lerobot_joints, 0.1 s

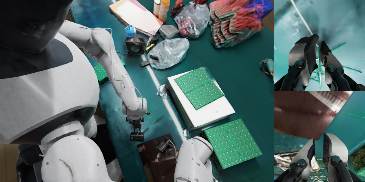R joints -4 -17 -21 -106 -70 -55 32, 321 -355 100, 0 0 -100, 94 34 0, 12. L joints 31 -92 13 -76 50 -30 -68, 236 -70 11, 0 0 -100, -87 49 0, 2. Camera 105 -336 968, 22 40 -89, 88 -48 0
{"right_j1.pos": -3.5, "right_j2.pos": -17.2, "right_j3.pos": -20.9, "right_j4.pos": -106.1, "right_j5.pos": -69.9, "right_j6.pos": -55.0, "right_j7.pos": 31.5, "right_grip.pos": 10, "left_j1.pos": 31.0, "left_j2.pos": -92.4, "left_j3.pos": 12.6, "left_j4.pos": -75.6, "left_j5.pos": 49.7, "left_j6.pos": -29.7, "left_j7.pos": -67.9, "left_grip.pos": 2}

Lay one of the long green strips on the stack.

{"right_j1.pos": -3.5, "right_j2.pos": -17.2, "right_j3.pos": -20.9, "right_j4.pos": -106.1, "right_j5.pos": -69.9, "right_j6.pos": -55.0, "right_j7.pos": 31.5, "right_grip.pos": 9, "left_j1.pos": 31.0, "left_j2.pos": -92.4, "left_j3.pos": 12.6, "left_j4.pos": -75.6, "left_j5.pos": 49.7, "left_j6.pos": -29.7, "left_j7.pos": -67.9, "left_grip.pos": 0}
